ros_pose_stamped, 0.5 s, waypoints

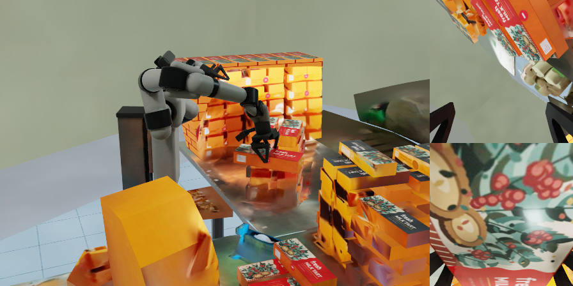R 438 -191 372, 24 -10 -97, 38 92 0, 87. L 263 332 522, 85 -23 -47, -22 66 -72, 89. Base. Camera 305 -1806 1009, -4 94 -34, 100 4 0
right_pose: {position: {x: 0.4379, y: -0.1905, z: 0.3724}, orientation: {x: 0.193, y: 0.973, z: -0.025, w: 0.126}}
right_gripper: {position: 0.0869}
left_pose: {position: {x: 0.2630, y: 0.3320, z: 0.5218}, orientation: {x: -0.291, y: 0.806, z: -0.293, w: 0.424}}
left_gripper: {position: 0.0893}
base: {forward: 0.0000, left: 0.0000, turn_left: 0.000}

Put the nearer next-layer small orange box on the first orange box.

right_pose: {position: {x: 0.4469, y: -0.0082, z: 0.4124}, orientation: {x: 0.033, y: 0.991, z: -0.005, w: 0.131}}
right_gripper: {position: 0.0462}
left_pose: {position: {x: 0.2630, y: 0.3320, z: 0.5217}, orientation: {x: -0.291, y: 0.807, z: -0.292, w: 0.424}}
left_gripper: {position: 0.0895}
